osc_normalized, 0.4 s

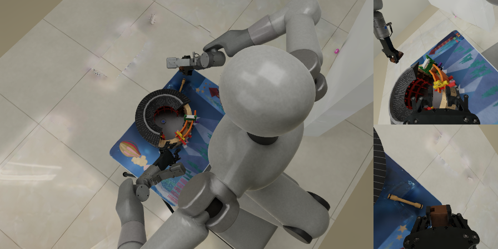R 459 -229 162, 58 7 -81, 65 -65 40, 29. L 230 95 207, 5 -90 -43, -81 22 -55, 24. Camera 14 285 1431, 19 -23 -95, -78 -63 0

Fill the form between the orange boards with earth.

[-0.158, 0.208, 0.411, -0.139, -0.435, 0.691, 1.00, 0.002, 0.205, 0.076, 0.431, -0.508, -0.429, 0.29]
